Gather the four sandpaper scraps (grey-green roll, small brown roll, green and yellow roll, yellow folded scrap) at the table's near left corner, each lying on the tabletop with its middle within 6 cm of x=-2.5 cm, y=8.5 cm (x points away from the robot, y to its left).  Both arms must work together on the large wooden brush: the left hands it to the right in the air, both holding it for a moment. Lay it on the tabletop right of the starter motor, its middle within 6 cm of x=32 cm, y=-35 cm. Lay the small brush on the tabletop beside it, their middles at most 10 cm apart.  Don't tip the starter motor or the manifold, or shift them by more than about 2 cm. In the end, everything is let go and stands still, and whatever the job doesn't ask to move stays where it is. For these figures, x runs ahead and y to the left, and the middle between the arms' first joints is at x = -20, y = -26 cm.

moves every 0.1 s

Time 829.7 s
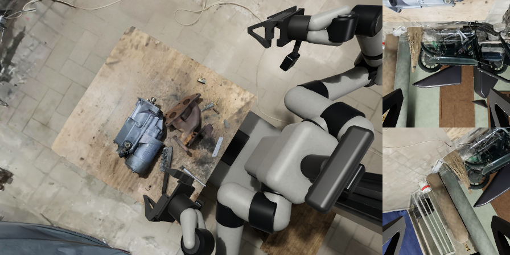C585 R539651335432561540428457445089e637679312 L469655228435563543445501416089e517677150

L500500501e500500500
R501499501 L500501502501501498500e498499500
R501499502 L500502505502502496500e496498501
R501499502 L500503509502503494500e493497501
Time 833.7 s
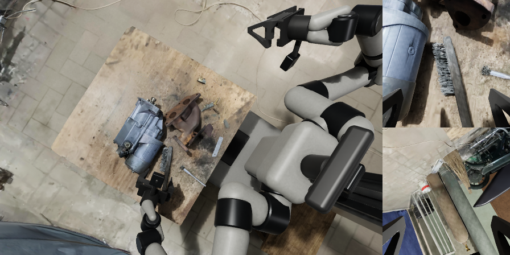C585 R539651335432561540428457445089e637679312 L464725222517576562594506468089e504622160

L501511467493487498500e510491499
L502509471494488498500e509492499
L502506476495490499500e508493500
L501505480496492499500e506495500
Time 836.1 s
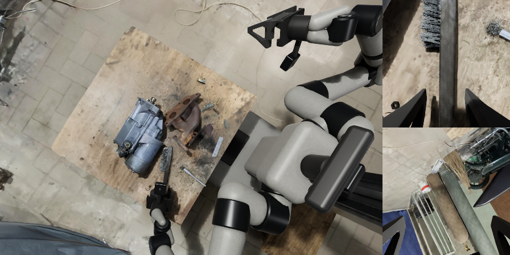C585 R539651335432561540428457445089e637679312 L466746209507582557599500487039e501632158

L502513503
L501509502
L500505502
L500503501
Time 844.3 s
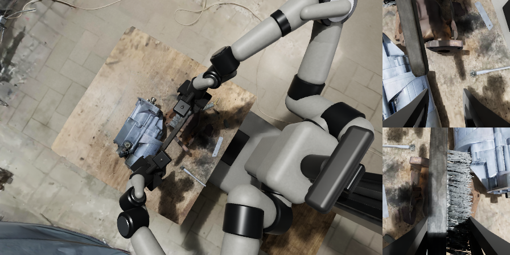C585 R488703282469582452417501555039e579633337 L469700238538585536567501426035e505621159

R523507540500505501490 L521520481496530504500
R531509551499506500490 L521521484496529505500
R535509556499507500490 L522521485497529506500
R532512560499510501490 L524521485498530505500
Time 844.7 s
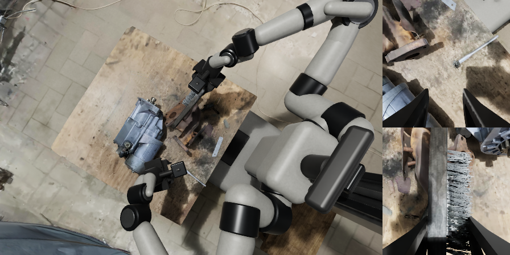C585 R501708305465583456422500562039e601645340 L478709230541590512527501404035e502624159

R527514559499511501490 L524520485499531505500
R511525557498515501490 L522520485499530506500
R497536554497519500490 L523519486500530506500
R475543544499522500490 L523520487502530505500
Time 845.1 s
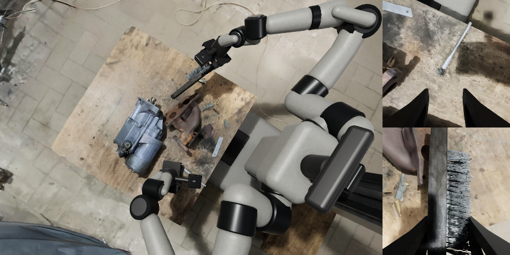C585 R504718328454582465439500579039e609655339 L486717224534594494483499401035e500627159

R460544531500522500490 L522522487502530505500
R456544517500518499490e433476512 L521527488502528505500
R458544515500517498490e432484506 L522531489503527504500
R467541512500513498490 L518537491502520501500
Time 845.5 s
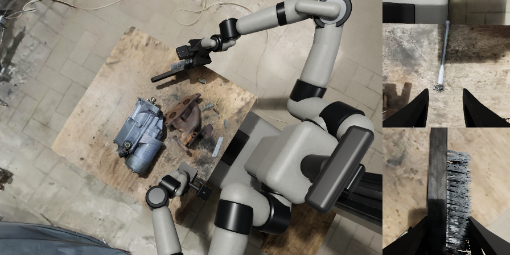C585 R487735337448582479463501593039e587650342 L492728219521597485448498415035e498632159

R470535510501510501490 L515540494502514500500
R485535505500507500490e467505497 L510535498502507499500
R495533500499503499490e471499496 L508529499
R498520501 L503520501
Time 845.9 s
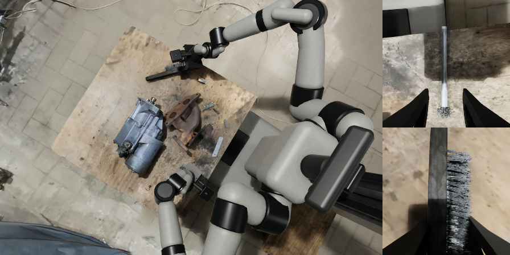C585 R482749338447583482470502595039e574652341 L495740218520597485440500420035e496641159

R495507504 L502513501e500507505
R497502504e492494498 L501506501e501499506
R500502504e493493499 L492498506501501503500
R501500503 L488493510502501504500
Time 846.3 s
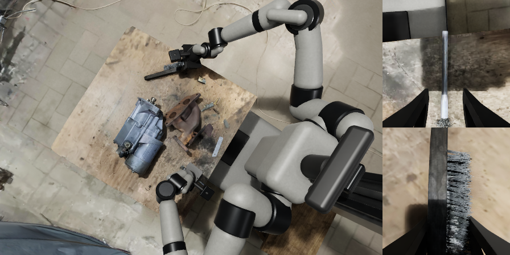C585 R481749339446582483471501596039e571651340 L496743217521597484441500420035e495643160

R500499502 L498498503
hold
R499499502
hold
